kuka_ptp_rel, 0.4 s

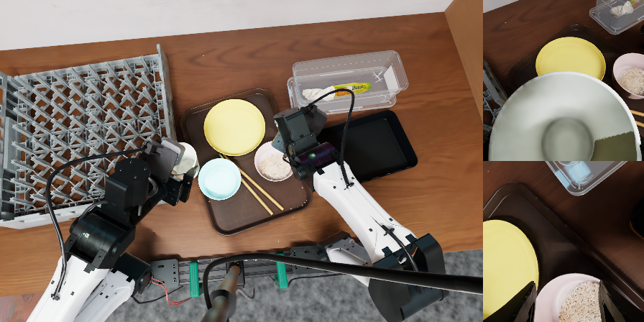R joints 22 74 47 -31 14 54, 312 -176 129, 57 -4 -82, -50 -80 -31, 43. L joints -33 47 46 -37 2 0, 236 97 236, 66 -44 -61, -55 -84 0, 74. Camera 20 -27 906, 29 -2 -96, -10 -100 -1

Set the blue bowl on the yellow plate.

R: PTP_REL {A1 13.73, A2 -4.43, A3 -4.89, A4 0.75, A5 6.24, A6 0.90}
R: GRIP(42.4)
L: GRIP(33.7)
